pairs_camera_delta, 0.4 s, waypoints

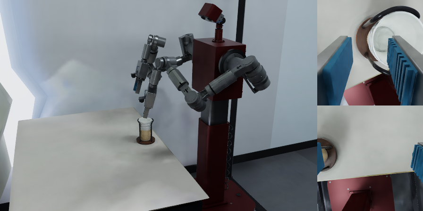R -127 -90 2043, -26 95 17, -20 -23 95, 74. L -68 44 1860, -24 84 49, 4 -49 87, 28. Camera 857, 0 -94 -34

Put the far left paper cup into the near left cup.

R: position x=+1 y=+2 z=-1 grip=+1 | L: position x=+24 y=-32 z=-84 rotation rx=-0.1 ry=-0.2 rz=-0.1 grip=+4
